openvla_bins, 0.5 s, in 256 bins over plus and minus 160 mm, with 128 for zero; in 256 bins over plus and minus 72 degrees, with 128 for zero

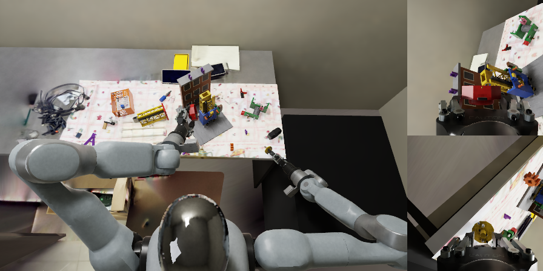R 337 83 1277, -39 -50 77, -65 -45 -62, 33. L -50 -92 1046, 24 -58 78, 24 81 53, 65. Camera 1221, 0 -43 -90

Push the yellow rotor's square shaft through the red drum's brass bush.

128 127 126 128 128 128 0 128 128 128 128 128 128 59
